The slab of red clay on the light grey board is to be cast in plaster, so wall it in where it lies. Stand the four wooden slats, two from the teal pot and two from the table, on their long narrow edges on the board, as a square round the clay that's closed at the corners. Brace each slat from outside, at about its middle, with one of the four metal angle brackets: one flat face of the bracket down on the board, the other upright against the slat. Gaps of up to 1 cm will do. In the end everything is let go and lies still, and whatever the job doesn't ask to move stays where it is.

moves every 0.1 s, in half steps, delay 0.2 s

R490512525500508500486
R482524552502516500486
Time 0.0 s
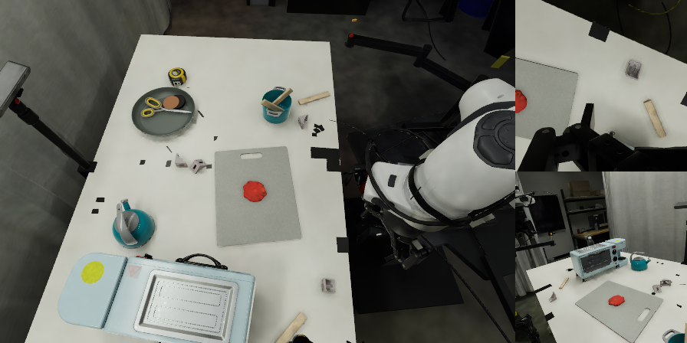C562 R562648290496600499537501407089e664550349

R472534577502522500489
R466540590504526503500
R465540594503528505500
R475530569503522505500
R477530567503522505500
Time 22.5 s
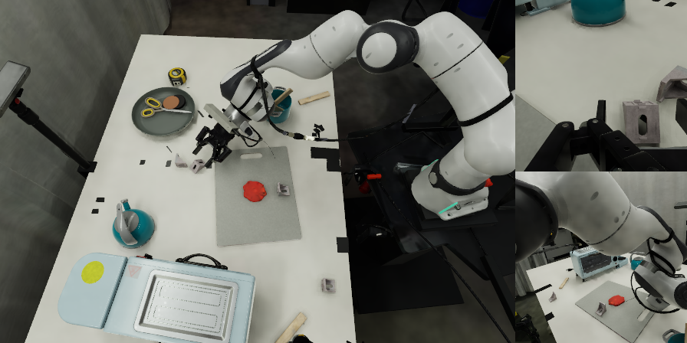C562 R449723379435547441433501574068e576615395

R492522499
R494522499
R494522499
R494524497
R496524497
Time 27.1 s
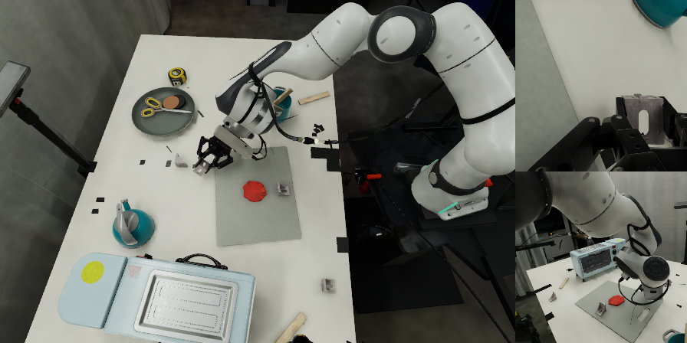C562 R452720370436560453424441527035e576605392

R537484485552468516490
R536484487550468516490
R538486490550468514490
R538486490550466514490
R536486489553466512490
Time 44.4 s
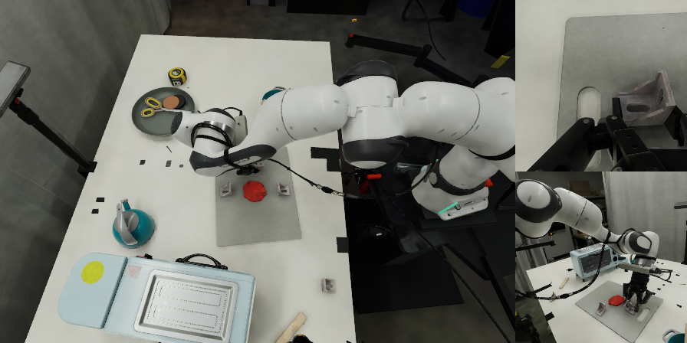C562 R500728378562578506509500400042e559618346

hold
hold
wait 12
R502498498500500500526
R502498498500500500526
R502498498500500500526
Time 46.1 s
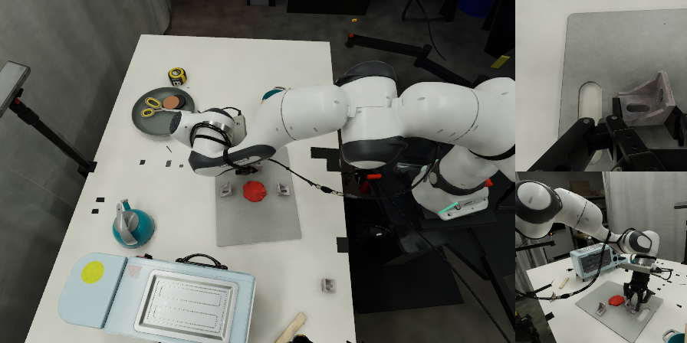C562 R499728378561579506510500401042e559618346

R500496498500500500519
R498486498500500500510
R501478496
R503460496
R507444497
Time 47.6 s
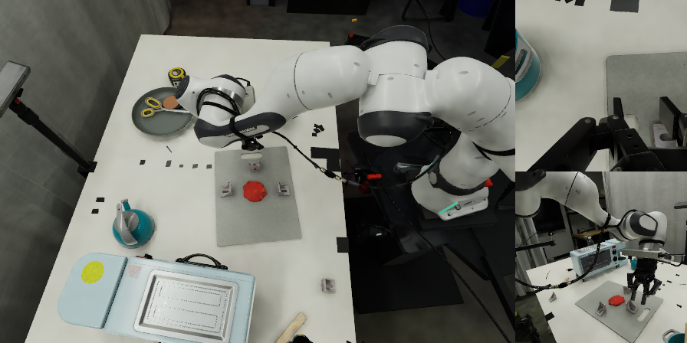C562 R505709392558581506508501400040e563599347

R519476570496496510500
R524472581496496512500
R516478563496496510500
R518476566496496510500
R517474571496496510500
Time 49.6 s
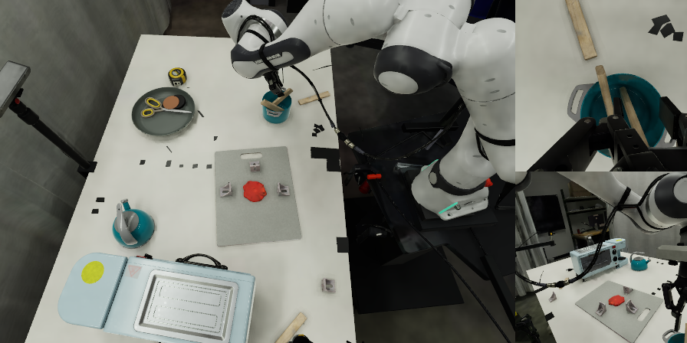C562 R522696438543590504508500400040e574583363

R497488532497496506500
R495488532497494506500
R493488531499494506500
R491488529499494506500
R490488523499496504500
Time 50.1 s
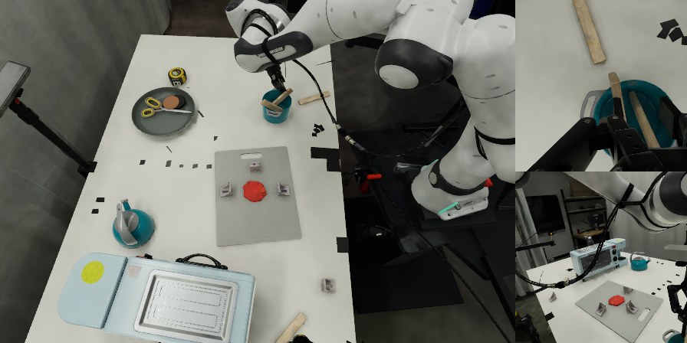C562 R524695442542591503508500400040e575582365

R491490519497496504500
R489492517497496504500
R488492514497494504500
R488492514497494504500
R488492514499496504500
R488492514
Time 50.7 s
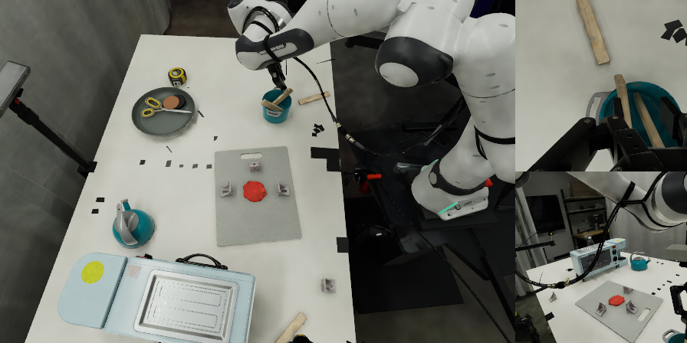C562 R524694444541591503508500400040e575582366

R490494511
R493498507
R496500501
hold
hold
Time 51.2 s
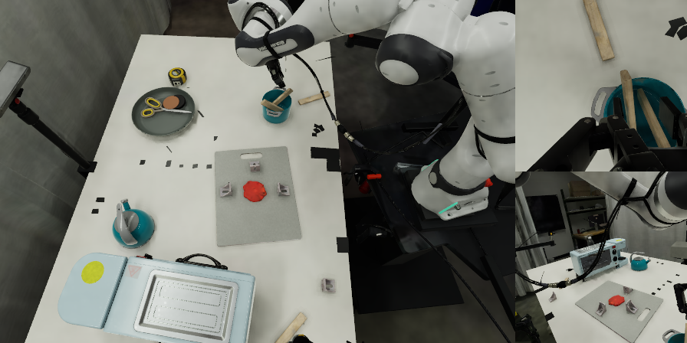C562 R523693445539592504510500400040e576582367

hold
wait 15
R498504500502490500500
R496508497504480503500
R495516495505466505500
R498522490505458505500
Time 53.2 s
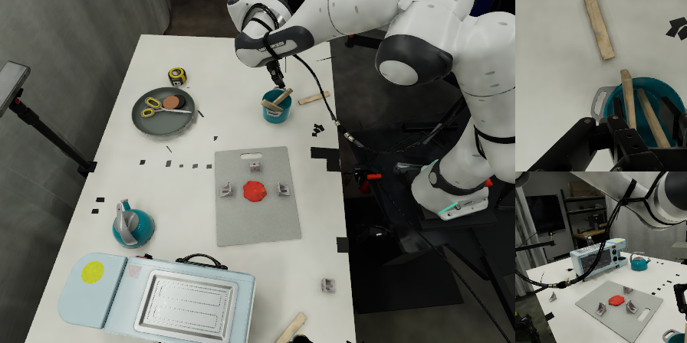C562 R522693446540592505512500401040e575582367

R508528487501464504500
R518530487499472504500
R525534494497482504500
R529534498497490504500
R525524498495494503500
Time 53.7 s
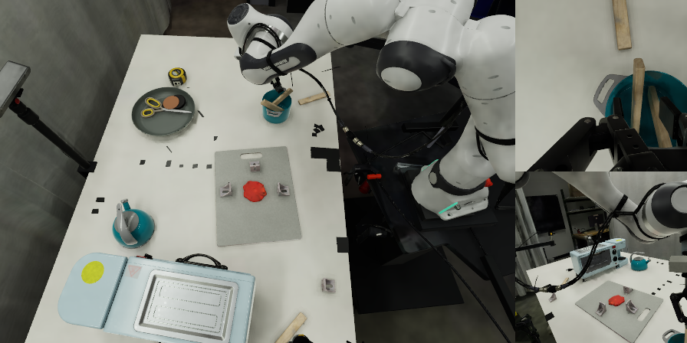C562 R521700446537591517530505405040e575582364

R520524499495496503500
R516522500497496504500
R514524502497496504500
R512524502497496504500
R510520502495496503500
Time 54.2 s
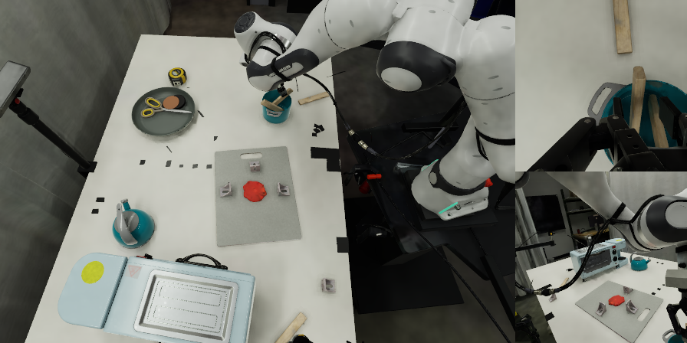C562 R524705446537591517532505406040e574582363

R508520503495496503500
R508520503495498503500
R508522503495498505500
R506522501495498505500
R504518499495498505500
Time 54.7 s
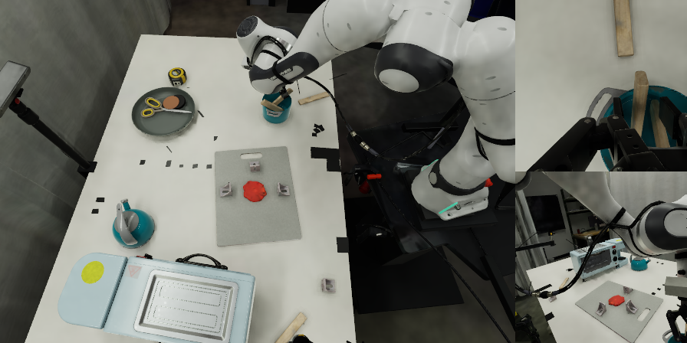C562 R526708447537591518533505406040e574583364

R503512496495498505500
R499508494495498505500
R499506494495498505500
R499506494495498505500
R499506494495498505500
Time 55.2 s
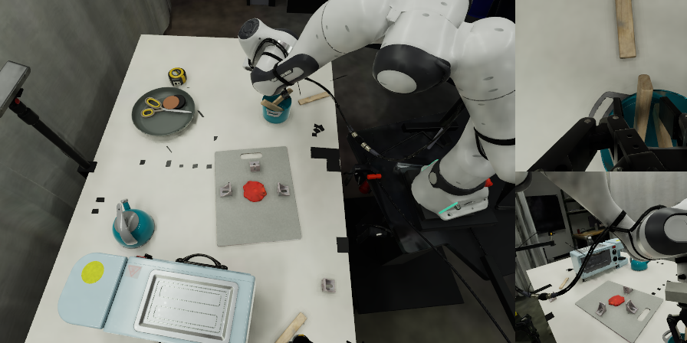C562 R527710448537591519533506406040e573584364

R501506494493498503500
R501502494495500503500
R499498494
R499496494
R499496494
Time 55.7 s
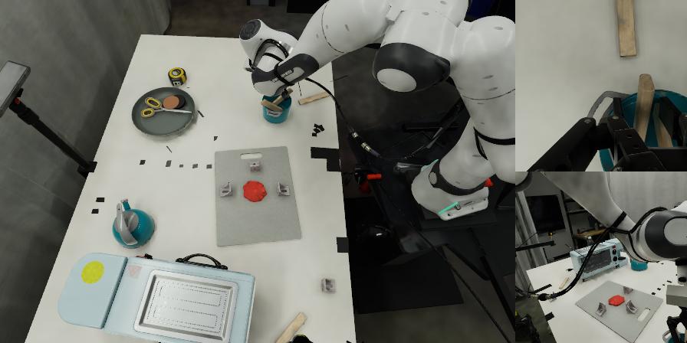C562 R527711448536592518534505406040e574584365

R499496494
R501496496
hold
hold
hold
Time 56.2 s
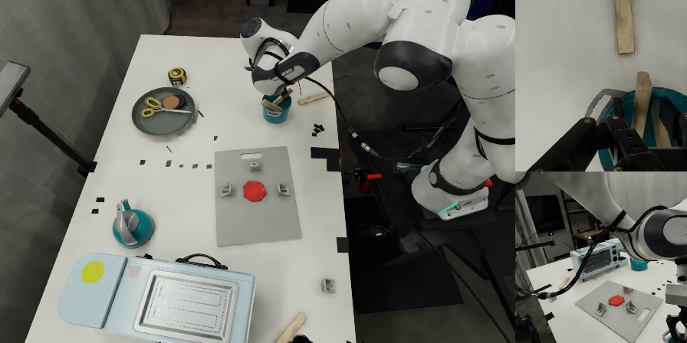C562 R526710447535592517534504406040e574583365

hold
hold
R500500500500500500460
R500500500500500500460
R500500500500500500463
R500500500500500500473
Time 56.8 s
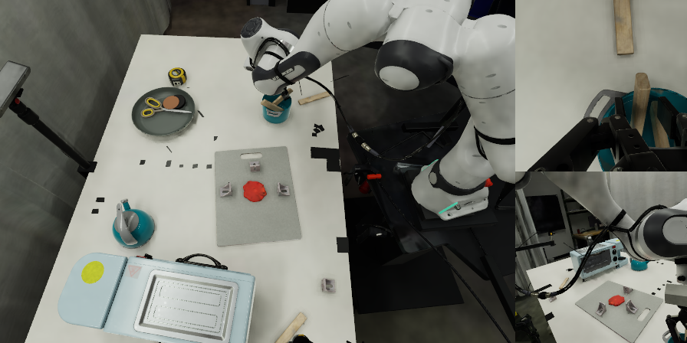C562 R527710447535592517534504406037e574583365

R500500500500500500482
R500500502500500500490
R500500502500500500490
R500500502500500500490
R504476501
R506450501
R512412502
R522382501
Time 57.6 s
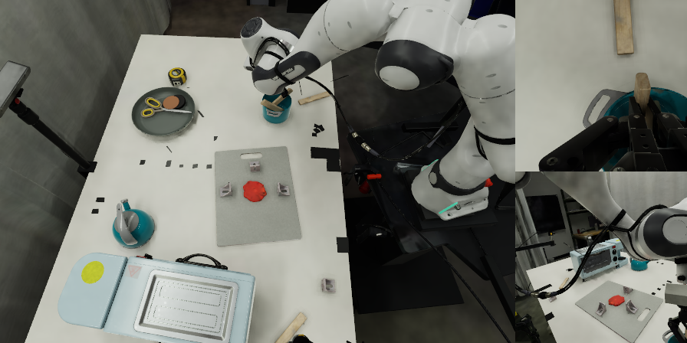C562 R526710447534592517534504406010e575582365

R529364496
R532358491499498494490
R519376471493490495490
R507394453489482494490
R492426434484474496490
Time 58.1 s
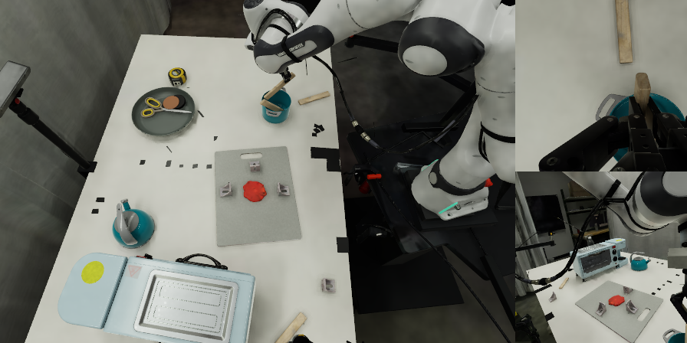C562 R527690448532594515534504406010e582573363

R480452422481470495490
R481472428483472495490
R475482427480470497490
R472488423478470501490
R474490431478474501490
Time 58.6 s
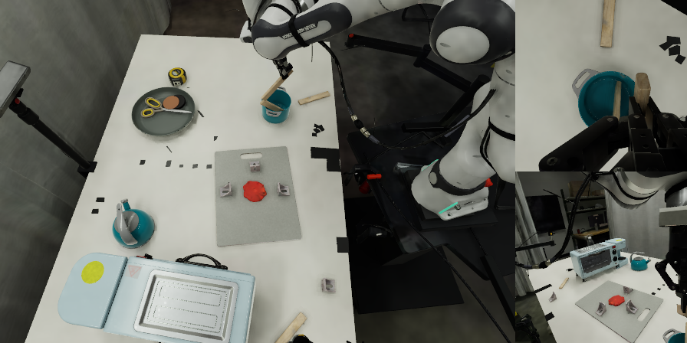C562 R523678436529595509549494413010e589565361

R473492427477472503490
R469494424475470502490
R474496433479474503490
R472500431479472503490
R469506428477470505490
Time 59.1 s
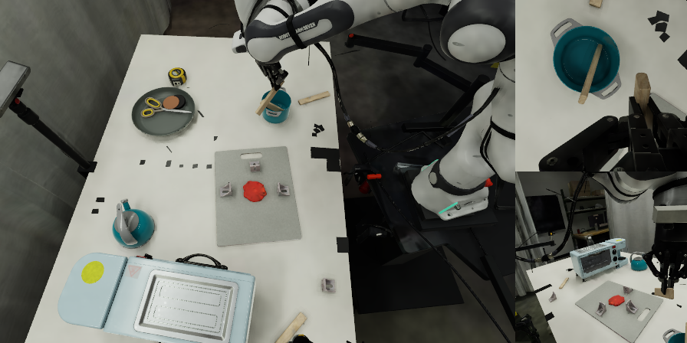C562 R516677424525597502564485425010e590564359

R474506435479474505490
R472512433479472505490
R470516433479470507490
R471518439481472507490
R469524437481472507490
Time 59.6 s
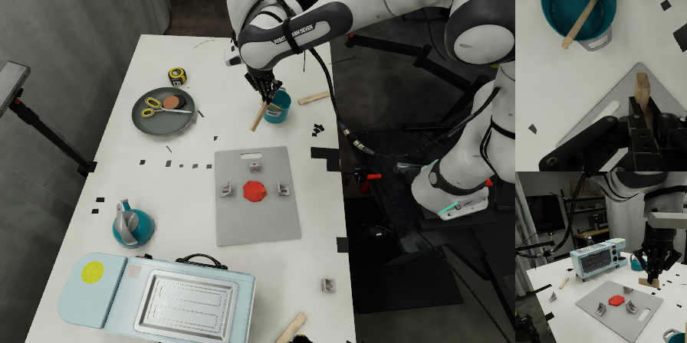C562 R508679408520598492579480443010e590564358

R465534436480472509490
R466538442482474509490
R462548444482472511490
R458554443484472512490
R460556447484472512490
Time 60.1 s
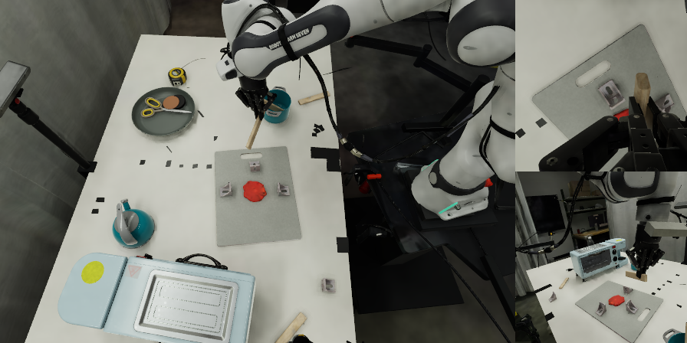C562 R502682394515597482590479462010e589565358

R458562445484472512490
R456566443484472514490
R456568445486472514490
R454572444486472514490
R454574444486474514490e461544518
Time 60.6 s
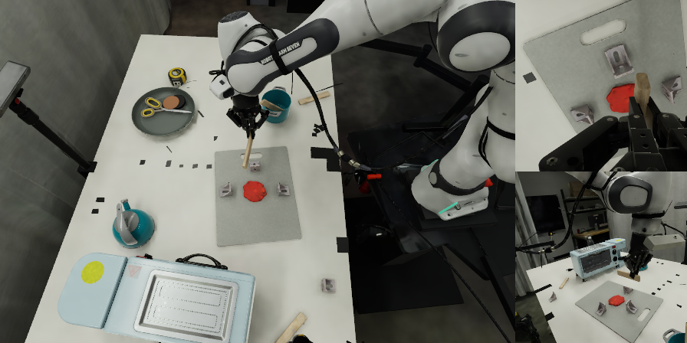C562 R495689381511596474597484482010e586568358

R452576444485474516490e458548520
R463560466488482510490
R462564470488482510490
R461570468488480512490
R461568468490482511490
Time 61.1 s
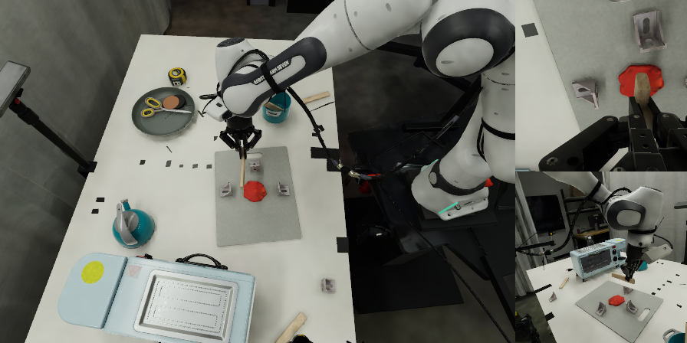C562 R489699369507594467600493500010e581572359

R468572475493488507490
R474574486495492505490
R479574495495496503490
R483570503
R485556506
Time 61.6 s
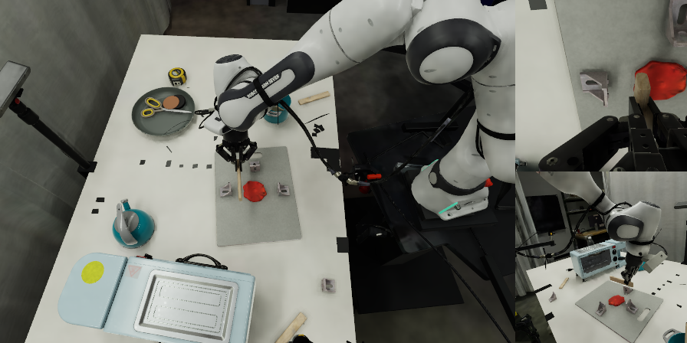C562 R486708363504593463600499510010e577578360

R487550506
R487546504
R487544504
R489544504
R489544504
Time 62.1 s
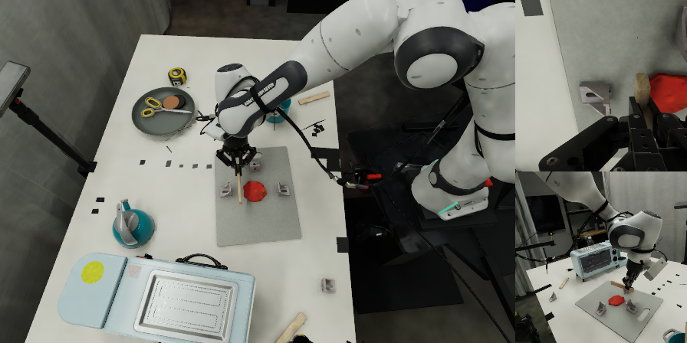C562 R485715363504593462599500510010e574581361

R489544504
R490544502
R490538502
R490532502
R490526502
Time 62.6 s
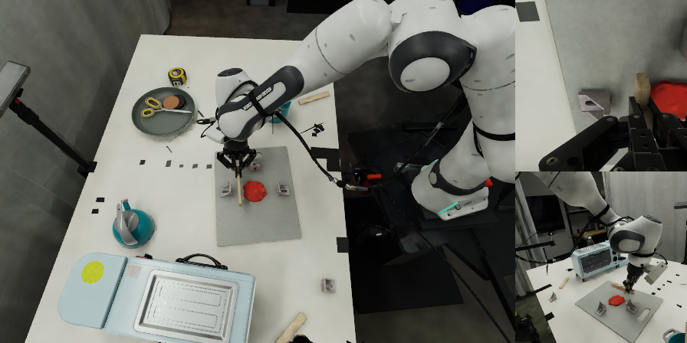C562 R485718363504593462599500510010e573584362

R489524504
R491522503
R495516503
R498508502
hold
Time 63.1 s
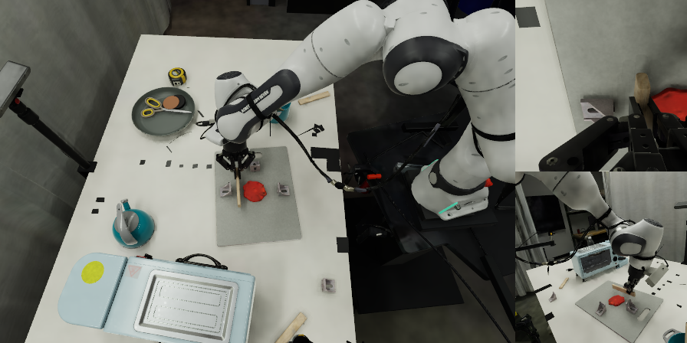C562 R484722363504592462600500510010e572586362

R500496498
R502494498
R504496499
R504496499
R507496497
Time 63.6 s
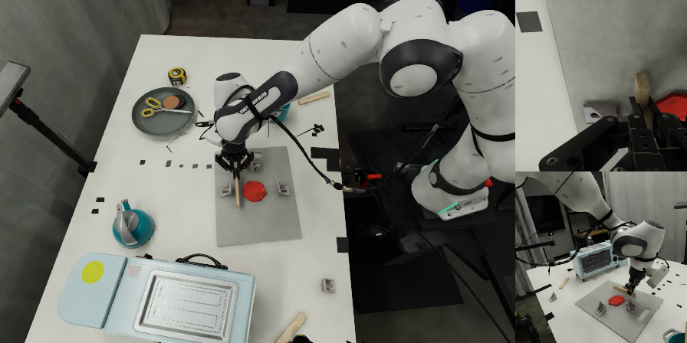C562 R483723364504592462600500510010e571588363

R507496497
R506496499
R506496499
R506496499
R506496499
R506496499
R506496499
R506496499
R504496499
R504496499
R502498500
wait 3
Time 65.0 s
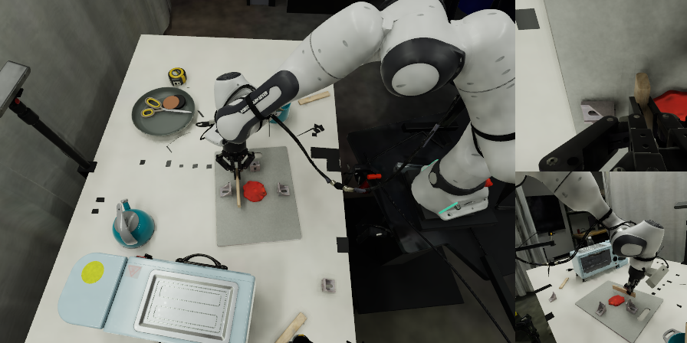C562 R484722363504592462600500510010e571587363

hold
R496506501
R492510501
R488516500502500500490
R484520500
R482522501
R478526501
R473530502
R471530502
R471530502
R473528502
R475524502
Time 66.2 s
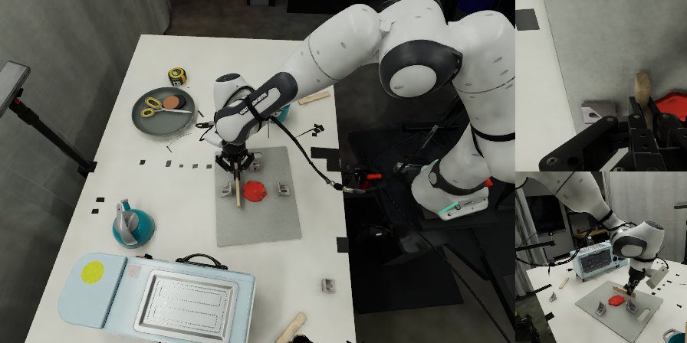C562 R483724363504592462599500510010e571588363

R477520503
R479518503
R482518501
R484516501
R490514502
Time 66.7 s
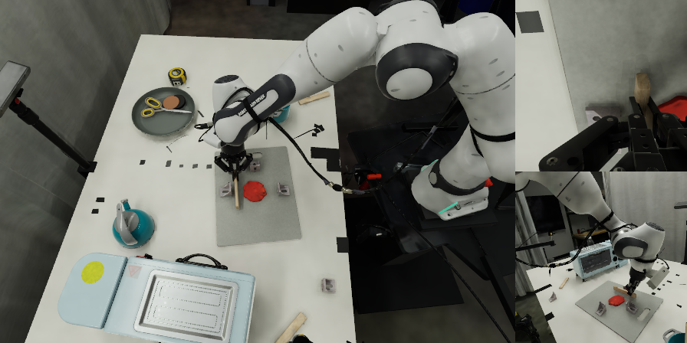C562 R482725363504592462599500510010e570589363

R493508503
R497502504
R501500504
R504500503
R504500503
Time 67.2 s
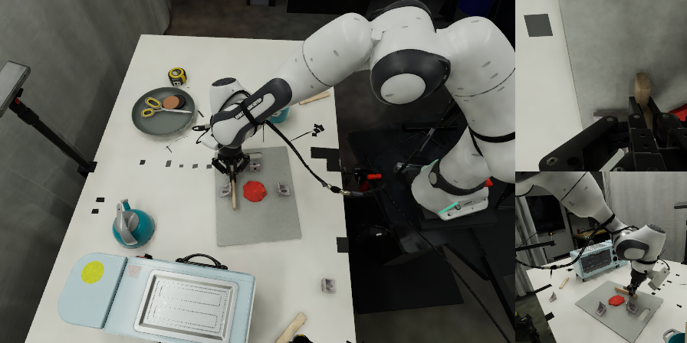C562 R480727363503592462599501510010e568592363

R504500503
R504500503
R504500503
R504500503
R504500503
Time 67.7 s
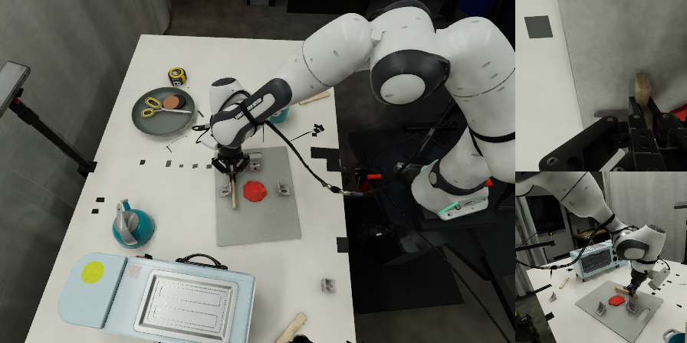C562 R480727363503592462600500510010e568592363

R504500503
R504500501
R504500501
R504500501
R504500501
R504500501
R504498501502500500529
R504498501502500500529
R504498501502500502527
R499496496500500502518
